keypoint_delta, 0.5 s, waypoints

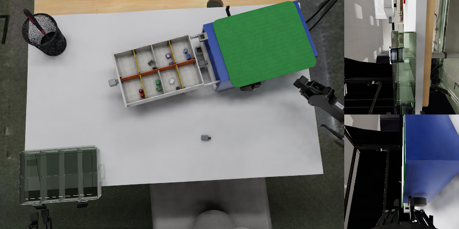R 322 715 204, -77 1 63, 1 100 0, 19. L -334 791 -126, -18 0 98, 0 100 0, 53. Camera 816, 0 98 17, 100 0 0

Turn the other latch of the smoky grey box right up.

R500500500500496500500505500 L499498511498505501498496501
